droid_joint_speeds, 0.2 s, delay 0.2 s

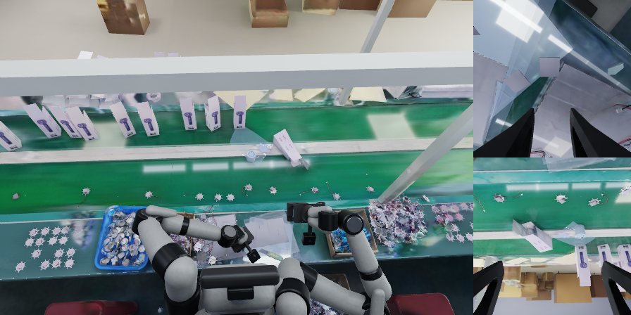R joints 48 76 110 -141 20 -67 -90, 281 -253 311, 57 1 -82, 1 100 2, 89. L joints -62 28 -101 -124 -29 40 -65, 228 -25 44, -3 2 -100, -56 83 3, 31. Camera -117 23 1246, 56 -4 -83, -4 -100 2

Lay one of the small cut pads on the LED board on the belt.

[0.00, 0.00, 0.00, 0.00, 0.00, 0.00, 0.00, 0.01, 0.08, -0.07, -0.05, 0.06, -0.04, 0.06, 0.04, 0.66]
